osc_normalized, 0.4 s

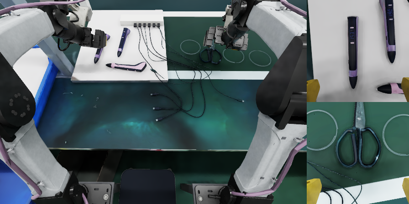R 539 -270 119, 46 -9 -88, -17 -98 1, 94. L 540 256 142, 61 -10 -78, -16 -99 0, 93. Camera 53 -3 563, 45 1 -89, 1 -100 0

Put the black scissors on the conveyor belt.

done
